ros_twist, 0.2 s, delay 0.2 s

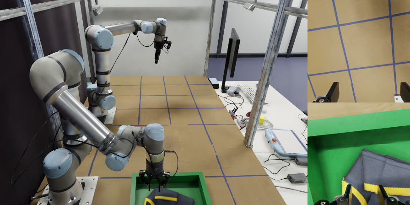R 413 -382 76, -1 -8 -100, 99 -10 0, 42. L 458 601 360, -10 5 -99, -15 -99 -4, 87. Camera 393 -1074 903, 2 88 -48, 100 -2 0

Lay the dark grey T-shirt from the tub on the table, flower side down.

right_twist: {linear: {x: -0.002, y: -0.002, z: -0.011}, angular: {x: 0.00, y: 0.00, z: 0.00}}
right_gripper: {position: 0.042}
left_twist: {linear: {x: 0.000, y: 0.000, z: 0.000}, angular: {x: 0.00, y: 0.00, z: 0.00}}
left_gripper: {position: 0.087}
